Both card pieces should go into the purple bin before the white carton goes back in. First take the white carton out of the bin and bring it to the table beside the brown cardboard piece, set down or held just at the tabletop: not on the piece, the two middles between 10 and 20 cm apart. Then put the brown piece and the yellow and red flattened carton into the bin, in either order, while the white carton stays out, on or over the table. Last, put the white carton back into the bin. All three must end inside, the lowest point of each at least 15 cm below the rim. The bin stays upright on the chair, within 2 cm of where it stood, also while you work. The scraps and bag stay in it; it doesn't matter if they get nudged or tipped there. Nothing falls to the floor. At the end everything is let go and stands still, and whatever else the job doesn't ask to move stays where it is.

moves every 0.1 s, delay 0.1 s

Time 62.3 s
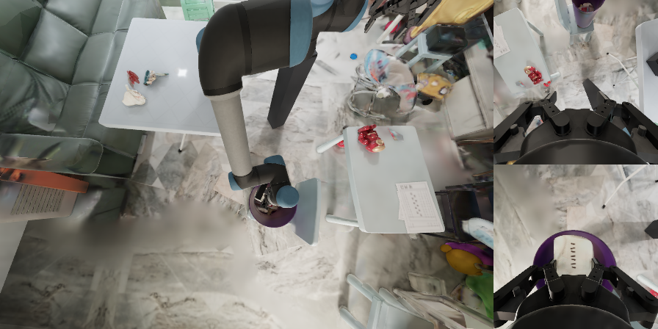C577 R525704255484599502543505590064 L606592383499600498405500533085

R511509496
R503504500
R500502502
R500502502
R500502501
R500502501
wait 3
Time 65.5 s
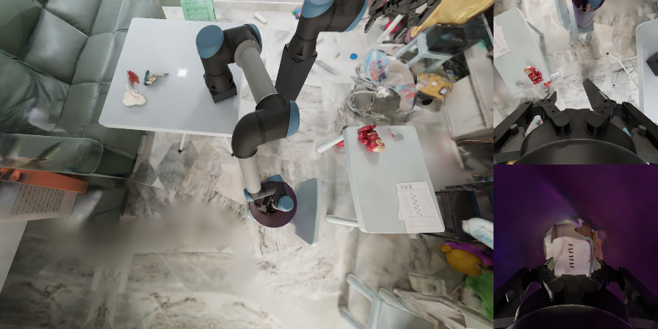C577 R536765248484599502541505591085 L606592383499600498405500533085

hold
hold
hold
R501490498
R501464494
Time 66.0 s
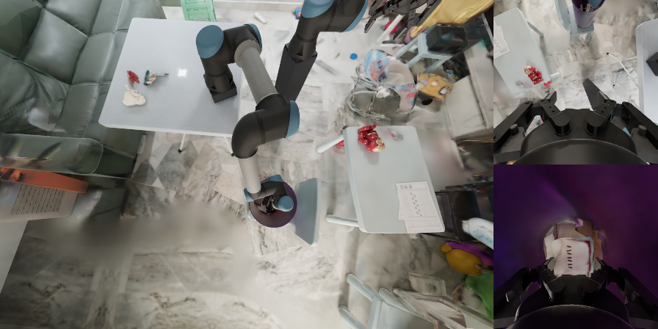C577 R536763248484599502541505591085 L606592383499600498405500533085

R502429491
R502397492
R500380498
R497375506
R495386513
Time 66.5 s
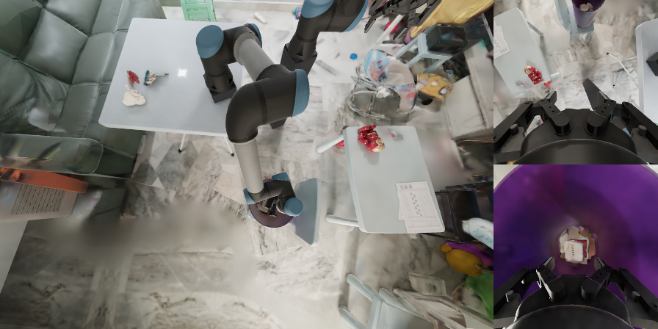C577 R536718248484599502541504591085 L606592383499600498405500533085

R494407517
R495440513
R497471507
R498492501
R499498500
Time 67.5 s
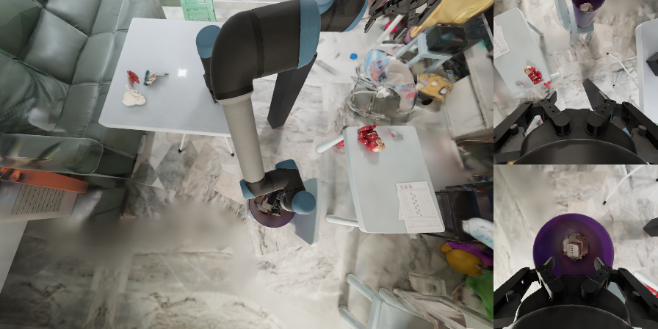C577 R534698252484599502541505591085 L606592383499600498405500533085

hold
hold
hold
hold
hold
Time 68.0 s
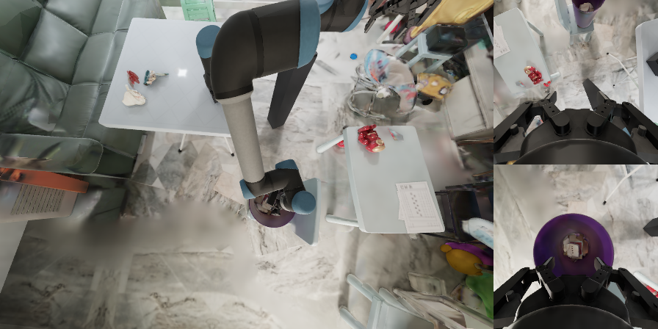C577 R534697252484599502541505591085 L606592383499600498405500533085

hold
hold
hold
hold
hold
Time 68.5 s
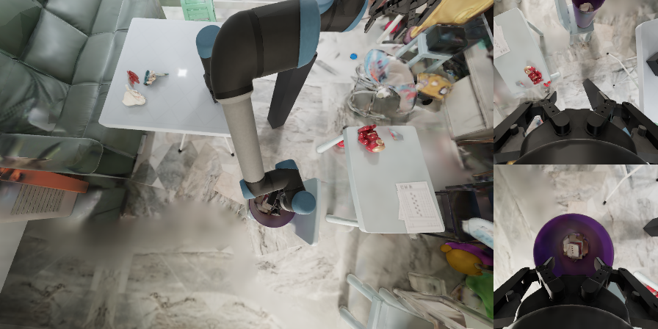C577 R534697252484599502541505591085 L606592383499600498405500533085

done
